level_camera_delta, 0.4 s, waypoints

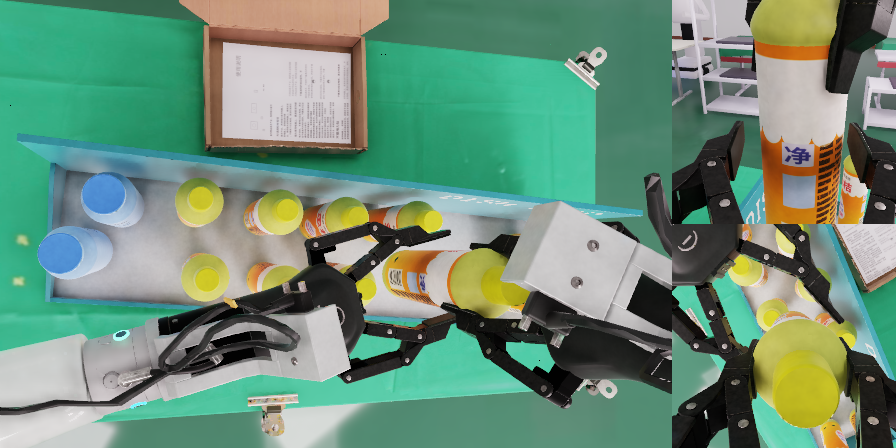R 225 418 -30, -24 96 13, 48 0 88, 49. L 232 467 -28, 97 -2 25, 25 1 -97, 69. Camera 889, 26 96 3, 96 -26 0

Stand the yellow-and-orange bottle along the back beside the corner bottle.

R524507502500503500483 L455505488498500502507
